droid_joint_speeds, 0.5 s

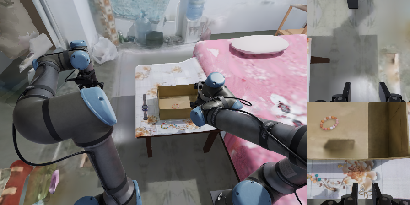R joints -65 -86 -126 -44 84 25, 489 -253 160, 27 0 -96, 0 -100 0, 23. L joints -73 -110 -78 -95 93 197, 577 359 242, -26 0 -97, 1 100 0, 44. Camera -109 42 909, 68 -3 -74, -8 -100 -3

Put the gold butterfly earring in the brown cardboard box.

[-0.10, -0.30, 0.31, -0.07, 0.06, -0.05, 1.00, 0.00, 0.00, 0.00, 0.00, 0.00, 0.00, 0.49]
